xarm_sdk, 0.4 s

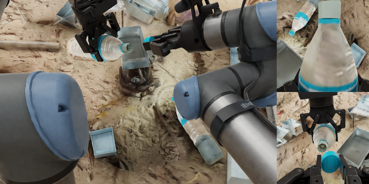R 493 -77 373, 42 67 -61, 76 -62 -16, 30. L 557 40 262, -39 -39 -84, -78 62 7, 74. Camera 4 -7 879, 55 -5 -83, -3 -100 4
right.set_servo_cartesian([493.0, -76.7, 373.2, -165.2, -50.6, 39.3])
right.set_gripper_position(296)
left.set_servo_cartesian([557.1, 40.0, 262.1, 175.3, -33.0, -126.0])
left.set_gripper_position(718)

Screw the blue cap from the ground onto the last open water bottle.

right.set_servo_cartesian([495.8, -60.9, 369.5, -163.6, -51.5, 37.7])
right.set_gripper_position(3)
left.set_servo_cartesian([553.3, 28.1, 276.6, 173.8, -33.9, -123.2])
left.set_gripper_position(331)
